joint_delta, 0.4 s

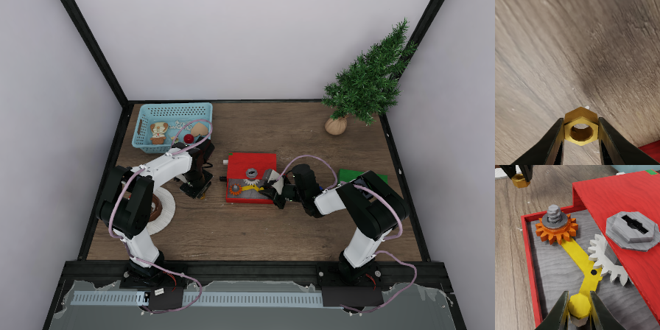R joints 29 99 27 37 -34 -21, 279 -42 50, 33 82 -47, 93 -37 0, 15. L joints -25 101 65 -55 1 -81, 269 180 47, -2 0 -100, 83 -55 -2, 24. Camera -168 -8 952, 52 2 -85, 0 -100 -2

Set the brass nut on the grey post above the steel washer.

R500500500500500500496 L483472619359500463497
